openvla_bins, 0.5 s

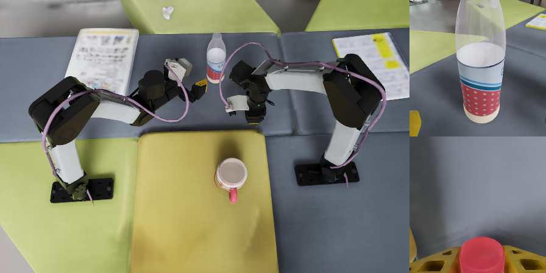R 168 -77 957, 1 38 92, -4 -92 38, 29. L -37 -211 897, 69 -58 43, 71 65 -28, 94. Camera 885, -2 -38 -93

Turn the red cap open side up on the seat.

131 129 125 128 48 166 41 128 128 128 128 128 128 255
